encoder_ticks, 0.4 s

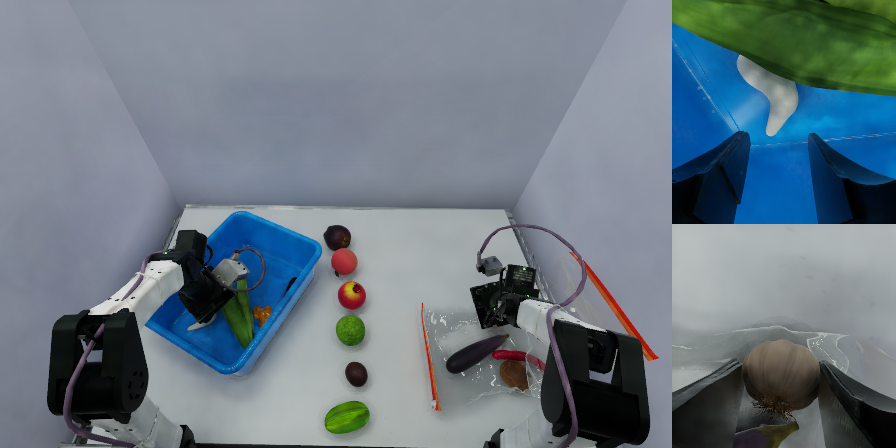R joints -14 95 46 -7 -4 -28, 351 -399 27, 56 -8 -82, 20 -95 22, 51. L joints 3 97 66 -45 2 49, 330 345 69, 24 -2 -97, -70 -70 -16, 47. Camera -81 -7 864, 66 2 -75, 2 -100 -1
1892,3124,2576,1968,2004,1724,51,2080,3151,2802,1537,2072,2604,47

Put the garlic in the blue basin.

1929,3073,2658,1785,1981,1783,10,2115,3062,2836,1430,2180,2663,48
